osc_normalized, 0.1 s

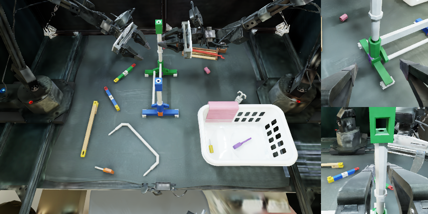R 152 13 187, -2 100 -1, 100 2 1, 14. L 181 80 104, -39 -83 -40, -91 41 3, 59. Camera -399 -5 674, 50 2 -87, 1 -100 -2

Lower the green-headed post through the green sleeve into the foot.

[0.000, 0.000, -0.019, 0.000, 0.000, 0.000, 1.00, 0.000, 0.000, 0.000, 0.000, 0.000, 0.000, -0.99]
